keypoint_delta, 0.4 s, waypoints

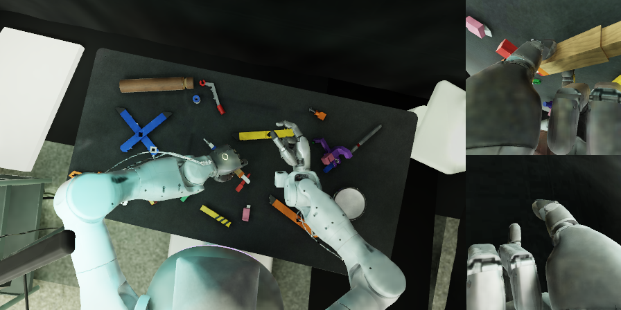R 130 1135 128, -79 -9 61, -45 -59 -67, 30, tips -49 -78 198, -47 -115 199, -27 -79 96, -7 -82 91, 12 -87 82. L 6 1238 0, 16 97 -16, 64 2 77, 17, tips -46 82 192, -49 111 194, -26 78 96, -7 82 92, 11 86 82. Camera 1287, 0 100 4, 100 0 0

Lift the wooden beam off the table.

R499500500502503503499497497 L528412567549459417574453441
